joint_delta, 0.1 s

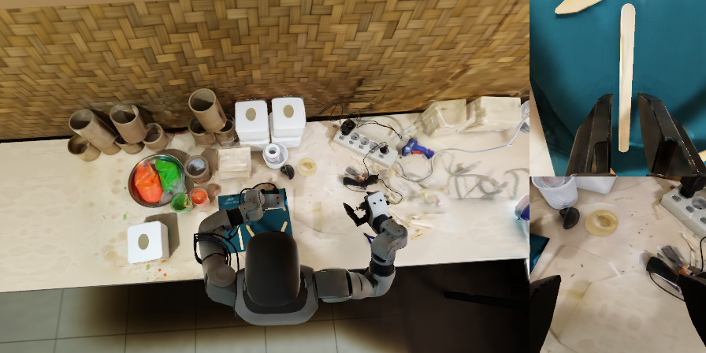R joints -9 -46 -48 -39 7 81 76, 241 -275 200, 74 33 -59, 38 -92 -4, 82. L joints -69 29 -66 -1 0 71 -60, 262 29 17, 0 -17 -98, -100 -3 1, 18. Camera 45 23 1089, 30 0 -95, -3 -100 -1

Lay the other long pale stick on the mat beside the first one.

L500501500498500502500501
